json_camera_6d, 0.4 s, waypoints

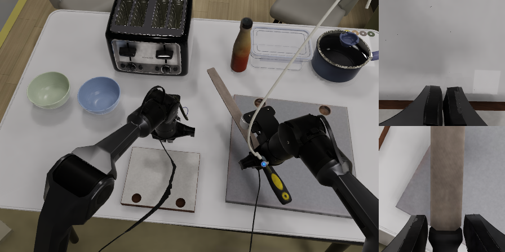R 175 78 761, -10 31 95, 91 -35 21, 30. L -64 35 922, 0 38 93, 99 11 -5, 0. Camera 866, 0 -49 -87
{"right": {"position": [0.175, 0.078, 0.761], "rotation": [-0.393, -0.885, 0.250, 0.915, -0.348, 0.206], "gripper": 0.030}, "left": {"position": [-0.064, 0.035, 0.922], "rotation": [0.118, -0.919, 0.377, 0.993, 0.108, -0.045], "gripper": 0.000}}

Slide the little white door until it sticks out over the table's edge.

{"right": {"position": [0.174, 0.077, 0.762], "rotation": [-0.393, -0.888, 0.240, 0.914, -0.348, 0.208], "gripper": 0.000}, "left": {"position": [-0.065, 0.036, 0.923], "rotation": [0.116, -0.918, 0.380, 0.993, 0.109, -0.042], "gripper": 0.000}}
